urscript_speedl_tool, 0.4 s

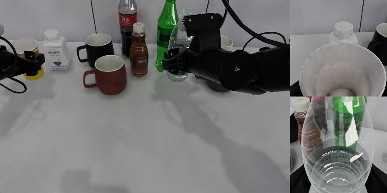R 90 264 425, -30 39 87, 94 0 33, 60. L -290 278 423, 10 38 92, 99 0 -10, 65. Camera 398, 1 70 72, 100 -2 0

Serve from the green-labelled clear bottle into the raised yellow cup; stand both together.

speedl(in_tool([0.000, 0.001, 0.000, -0.01, 0.00, 0.00]), a=5) # right
rq_move(119) # right
speedl(in_tool([0.000, 0.000, 0.000, 0.00, 0.00, 0.00]), a=5) # left
rq_move(105) # left
